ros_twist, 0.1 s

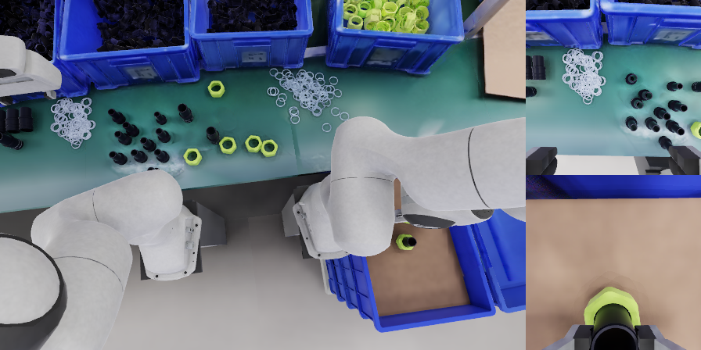R -58 -519 -47, 0 1 -100, 0 -100 -1, 29. L 279 424 303, 0 0 -100, 2 -100 0, 78. Camera -81 -36 865, 22 -3 -97, -12 -99 0

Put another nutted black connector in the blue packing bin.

right_twist: {linear: {x: -0.003, y: 0.003, z: -0.001}, angular: {x: 0.00, y: 0.03, z: -0.02}}
right_gripper: {position: 0.064}
left_twist: {linear: {x: 0.000, y: 0.000, z: 0.000}, angular: {x: 0.00, y: 0.00, z: 0.00}}
left_gripper: {position: 0.078}
